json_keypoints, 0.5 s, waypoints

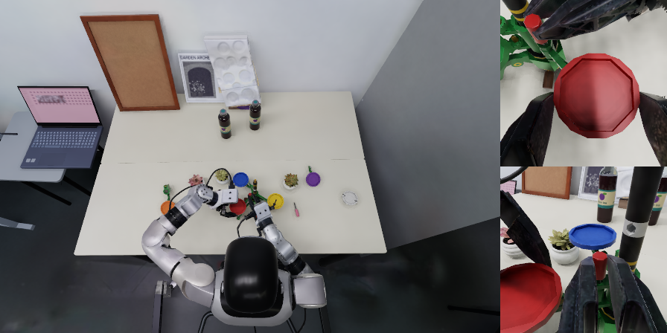R 314 15 121, 88 48 -8, 48 -88 1, 10. L 279 71 106, -2 -69 -72, -100 1 1, 61. Camera -9 14 1030, 44 1 -90, 3 -100 1
{"right": {"points": [208.8, -42.2, 130.6, 306.6, 28.3, 120.8, 321.1, 1.8, 121.2]}, "left": {"points": [280.6, 153.9, 191.8, 237.9, 71.1, 106.0, 319.2, 70.1, 105.0]}}

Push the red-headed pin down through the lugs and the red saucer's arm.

{"right": {"points": [208.3, -43.1, 124.8, 309.0, 22.1, 114.7, 318.5, 4.5, 115.1]}, "left": {"points": [280.6, 153.9, 191.8, 258.1, 70.9, 105.7, 299.0, 70.3, 105.3]}}
